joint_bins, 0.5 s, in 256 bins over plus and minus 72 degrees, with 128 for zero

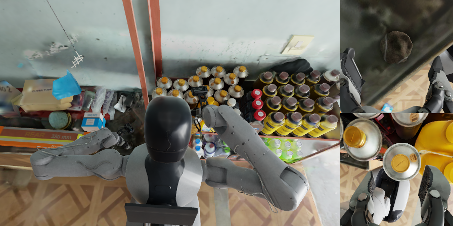R joints 124 -57 -62 -130 81 27 51, 287 -146 498, 54 23 -81, 25 -96 -10, 68. L joints -4 5 35 -134 29 0 -41, 245 289 83, 24 -24 -94, -71 -70 0, 99. Camera -182 -29 1331, 47 2 -88, 5 -100 1

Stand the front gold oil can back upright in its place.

127 130 130 130 127 129 131 145 127 131 126 126 127 125 126 212
